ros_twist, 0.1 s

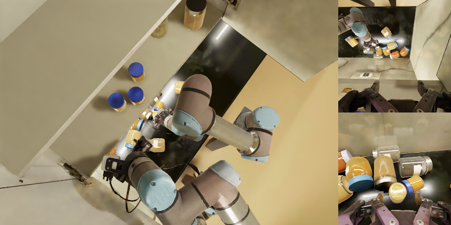R 467 8 95, 57 -9 -82, -15 -99 0, 76. L 376 269 669, 52 -3 -85, 4 100 -2, 88. Camera 233 227 1420, 14 -20 -97, -81 -59 0

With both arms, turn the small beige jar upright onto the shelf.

right_twist: {linear: {x: 0.023, y: 0.002, z: -0.031}, angular: {x: 0.00, y: 0.00, z: -0.23}}
right_gripper: {position: 0.076}
left_twist: {linear: {x: 0.023, y: -0.040, z: 0.025}, angular: {x: -0.10, y: -0.22, z: -0.13}}
left_gripper: {position: 0.088}
